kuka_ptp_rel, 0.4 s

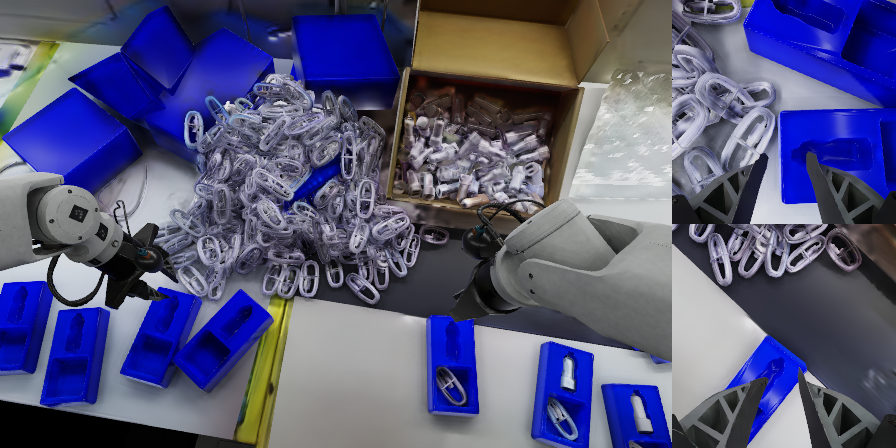R joints 43 -40 -65 -121 112 42 -10, 352 -197 163, 13 12 -98, 67 -74 0, 28. L joints -22 -27 68 -94 -34 -7 -41, 330 306 58, -4 -34 -94, -99 12 0, 35. Camera 113 -25 838, 44 6 -90, 14 -99 0

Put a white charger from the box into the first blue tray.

R: PTP_REL {A1 -0.60, A2 -0.81, A3 0.55, A4 0.68, A5 0.95, A6 -0.27, A7 -0.92}
R: GRIP(27.8)
L: PTP_REL {A1 0.01, A2 0.05, A3 -0.11, A4 0.03, A5 -0.01, A6 0.01, A7 -0.12}
L: GRIP(36.3)
